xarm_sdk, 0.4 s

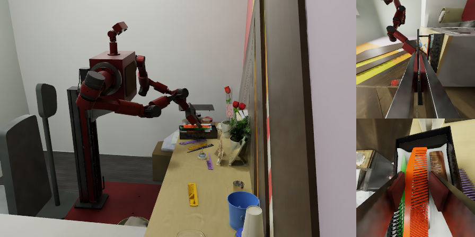R 493 240 80, 55 25 -80, 14 -97 -21, 35. L 362 502 138, 14 -99 -1, -1 1 -100, 2. Camera 564 -1837 882, -10 93 -34, 99 10 0
right.set_servo_cartesian([492.9, 239.8, 79.8, -165.0, -34.3, -0.5])
right.set_gripper_position(322)
left.set_servo_cartesian([362.3, 502.5, 137.9, -90.6, -0.3, -172.1])
left.set_gripper_position(20)

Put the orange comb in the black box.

right.set_servo_cartesian([490.9, 237.3, 54.6, -165.2, -34.0, -0.6])
right.set_gripper_position(202)
left.set_servo_cartesian([362.5, 502.4, 138.1, -90.6, -0.3, -172.1])
left.set_gripper_position(0)
